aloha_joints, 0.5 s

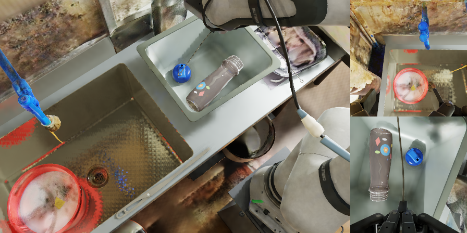R joints 23 -16 -39 -146 -12 138 -111, 441 -383 208, 9 2 -100, 97 24 9, 3. L joints 9 -64 3 -162 -3 128 10, 353 323 397, 50 1 -87, 1 -100 0, 89. Camera 83 25 947, 27 -21 -94, -60 -80 0
[0.150, -1.115, 0.048, -2.833, -0.050, 2.235, 0.182, 1.00, 0.399, -0.282, -0.675, -2.555, -0.203, 2.408, -1.937, 0.03]

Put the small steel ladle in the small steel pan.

[0.150, -1.115, 0.048, -2.833, -0.050, 2.235, 0.182, 1.00, 0.489, 0.153, -0.710, -2.600, 0.408, 2.781, -2.412, 0.00]
